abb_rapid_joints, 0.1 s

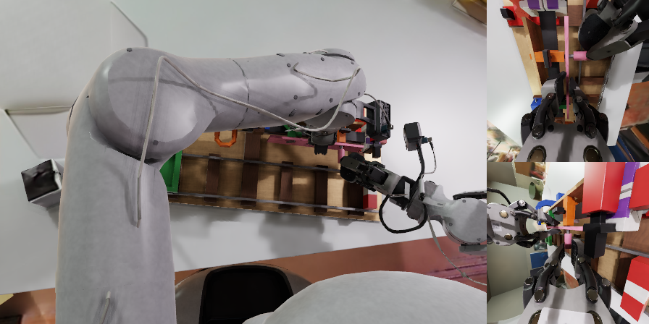R joints 12 -40 -70 -115 48 -26 -33, 337 -125 110, 57 70 -43, -3 -51 -86, 11. L joints -7 -86 27 -76 8 -22 -44, 380 -74 112, -3 -26 -96, -99 11 0, 5. Camera 155 195 868, 23 -14 -96, -3 -99 14
T_ROB_R: MoveAbsJ [11.7,-39.6,-69.7,-115.3,47.8,-26.4,-32.8], vmax, fine, tool0;
T_ROB_R: g_MoveTo 11.2;
T_ROB_L: MoveAbsJ [-6.8,-86.2,26.5,-76.2,8.2,-22.0,-43.7], vmax, fine, tool0;
T_ROB_L: g_MoveTo 4.8;

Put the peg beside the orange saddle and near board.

T_ROB_R: MoveAbsJ [11.9,-39.6,-69.7,-115.2,48.2,-26.4,-32.4], vmax, fine, tool0;
T_ROB_R: g_MoveTo 0.0;
T_ROB_L: MoveAbsJ [-6.8,-86.2,26.5,-76.2,8.1,-22.1,-43.7], vmax, fine, tool0;
T_ROB_L: g_MoveTo 17.2;
